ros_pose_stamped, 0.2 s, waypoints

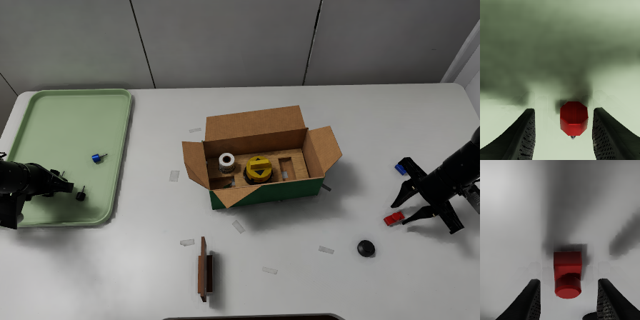R 281 -346 31, -15 40 -90, -94 -34 0, 34. L 367 395 26, 40 -12 -91, 25 97 -2, 33. Camera -1 -2 698, 53 -1 -85, -2 -100 0
right_pose: {position: {x: 0.2809, y: -0.3462, z: 0.0309}, orientation: {x: -0.799, y: 0.560, z: 0.180, w: 0.125}}
right_gripper: {position: 0.0335}
left_pose: {position: {x: 0.3669, y: 0.3948, z: 0.0261}, orientation: {x: 0.122, y: 0.969, z: -0.036, w: 0.210}}
left_gripper: {position: 0.0327}

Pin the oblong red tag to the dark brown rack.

right_pose: {position: {x: 0.2787, y: -0.3403, z: 0.0201}, orientation: {x: -0.803, y: 0.555, z: 0.177, w: 0.125}}
right_gripper: {position: 0.0273}
left_pose: {position: {x: 0.3727, y: 0.3968, z: 0.0201}, orientation: {x: 0.119, y: 0.969, z: -0.030, w: 0.214}}
left_gripper: {position: 0.0266}
